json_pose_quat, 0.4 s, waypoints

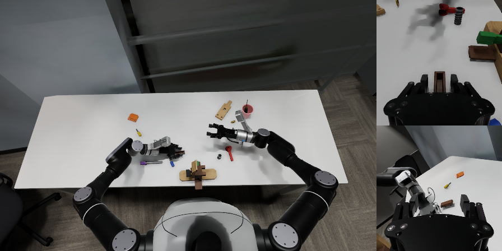R 492 -80 185, 27 96 -5, 83 -26 -49, 62. L 436 84 30, 6 -86 -51, -100 -8 1, 33. Camera 59 29 1159, 43 0 -90, -5 -100 -2
{"right": {"position": [0.492, -0.080, 0.185], "rotation": [0.541, -0.672, -0.275, -0.424], "gripper": 0.062}, "left": {"position": [0.436, 0.084, 0.030], "rotation": [0.341, 0.638, -0.588, 0.362], "gripper": 0.033}}

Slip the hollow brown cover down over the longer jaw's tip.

{"right": {"rotation": [0.540, -0.673, -0.275, -0.424], "gripper": 0.063}, "left": {"position": [0.435, 0.078, 0.024], "rotation": [0.342, 0.637, -0.589, 0.361], "gripper": 0.000}}
